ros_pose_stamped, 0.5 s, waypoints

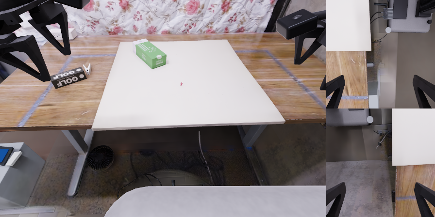R 350 -249 229, 0 0 -100, 100 -3 0, 89. L 334 259 262, 0 -17 -99, -100 -3 1, 89. Base. Camera 65 59 415, 69 0 -72, 0 -100 0
right_pose: {position: {x: 0.3495, y: -0.2488, z: 0.2288}, orientation: {x: 0.717, y: 0.697, z: 0.001, w: 0.001}}
right_gripper: {position: 0.0894}
left_pose: {position: {x: 0.3344, y: 0.2589, z: 0.2624}, orientation: {x: 0.715, y: -0.694, z: 0.058, w: 0.062}}
left_gripper: {position: 0.0893}
base: {forward: 0.0000, left: 0.0000, turn_left: 0.000}

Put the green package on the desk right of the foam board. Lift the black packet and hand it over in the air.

left_pose: {position: {x: 0.3346, y: 0.2589, z: 0.2622}, orientation: {x: 0.715, y: -0.693, z: 0.058, w: 0.062}}
left_gripper: {position: 0.0891}
base: {forward: 0.0247, left: 0.0021, turn_left: 0.000}
